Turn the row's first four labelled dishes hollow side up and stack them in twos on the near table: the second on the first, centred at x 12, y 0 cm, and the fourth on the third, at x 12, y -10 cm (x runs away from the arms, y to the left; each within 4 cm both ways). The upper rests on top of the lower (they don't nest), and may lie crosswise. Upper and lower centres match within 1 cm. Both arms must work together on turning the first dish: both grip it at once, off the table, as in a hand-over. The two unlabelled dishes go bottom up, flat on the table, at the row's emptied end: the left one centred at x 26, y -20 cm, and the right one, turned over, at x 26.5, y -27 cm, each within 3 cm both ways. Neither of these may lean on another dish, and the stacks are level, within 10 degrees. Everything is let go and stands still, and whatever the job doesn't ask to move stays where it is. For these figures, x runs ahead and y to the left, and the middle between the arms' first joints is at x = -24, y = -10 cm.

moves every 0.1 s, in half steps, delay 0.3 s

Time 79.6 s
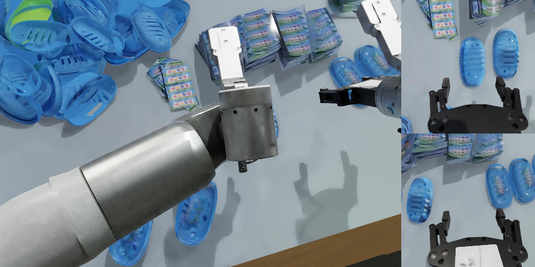C563 R561674361482579559596500529069e638608279 L509678346493587549599500514069e446620272

done
